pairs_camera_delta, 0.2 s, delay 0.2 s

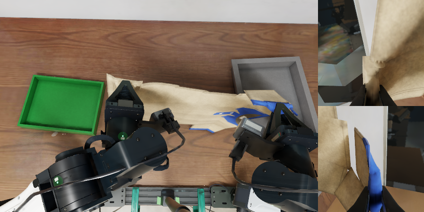R 241 10 454, 10 -82 57, 9 -56 -82, 11. L -70 -38 468, -3 -83 56, -20 55 81, 12. Camera 885, 2 -32 -95

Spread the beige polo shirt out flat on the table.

R: position x=-7 y=+1 z=+8 rotation rx=-0.9 ry=+0.8 rz=-0.4 grip=-11 | L: position x=-7 y=+5 z=+8 rotation rx=-0.9 ry=+1.2 rz=-1.1 grip=-12
